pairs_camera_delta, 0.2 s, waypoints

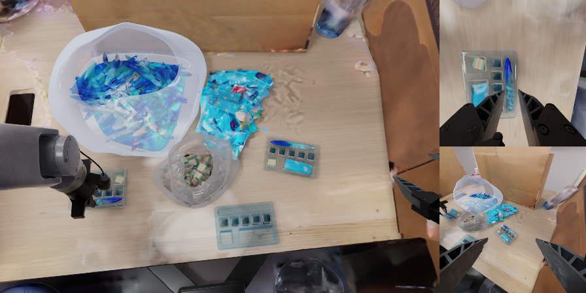R 345 37 552, -39 -40 83, 87 -46 18, 82. L -327 139 815, 0 46 89, 8 88 -46, 23. Camera 848, 0 -41 -91

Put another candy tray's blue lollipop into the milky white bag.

L: position x=+0 y=+0 z=+5 grip=-1
